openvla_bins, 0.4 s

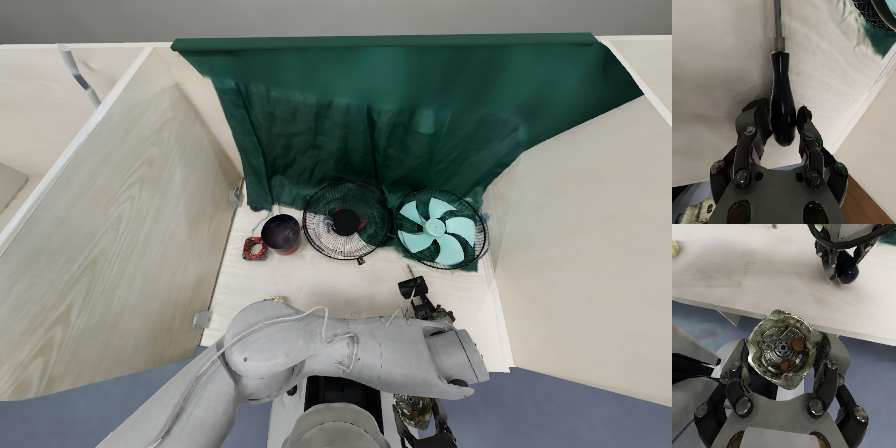R 185 427 494, -16 -57 80, 98 -18 7, 91. L 274 254 597, 31 6 95, 88 -39 -26, 35. Camera 676, -2 -43 -90

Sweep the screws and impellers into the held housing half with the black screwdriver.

128 128 128 128 128 128 107 128 128 128 128 128 128 107
